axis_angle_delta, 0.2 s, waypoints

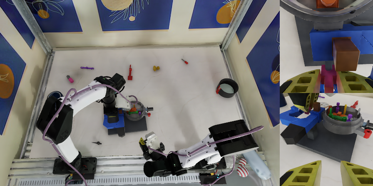R 100 -27 93, 83 46 -31, 48 -87 1, 22. L 248 132 79, -2 0 -100, -100 -8 2, 18. Camera -175 -7 977, 51 0 -86, -3 -100 -1

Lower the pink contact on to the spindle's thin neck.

right rotation: -0.23 0.97 -0.09 0.3; gripper: 2.1
left position: 0.0 -0.1 -0.1; rotation: 0.54 0.77 0.33 0.3; gripper: 3.1
